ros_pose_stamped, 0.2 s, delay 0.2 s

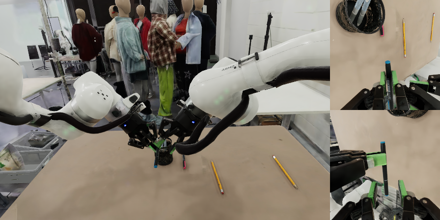R 389 -35 187, 3 60 -80, 1 -80 -60, 36. L 429 5 158, 0 -61 -79, 0 -79 61, 9. Camera -148 -82 579, 90 7 -43, 5 -100 -7
right_pose: {position: {x: 0.3889, y: -0.0346, z: 0.1870}, orientation: {x: -0.948, y: 0.001, z: -0.013, w: 0.319}}
right_gripper: {position: 0.0363}
left_pose: {position: {x: 0.4295, y: 0.0050, z: 0.1579}, orientation: {x: 0.946, y: 0.002, z: 0.001, w: 0.324}}
left_gripper: {position: 0.0093}

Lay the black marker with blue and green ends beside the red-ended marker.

right_pose: {position: {x: 0.3861, y: -0.0338, z: 0.1871}, orientation: {x: -0.945, y: 0.000, z: -0.003, w: 0.327}}
right_gripper: {position: 0.0364}
left_pose: {position: {x: 0.4305, y: -0.0009, z: 0.1578}, orientation: {x: 0.946, y: 0.003, z: 0.001, w: 0.324}}
left_gripper: {position: 0.0005}
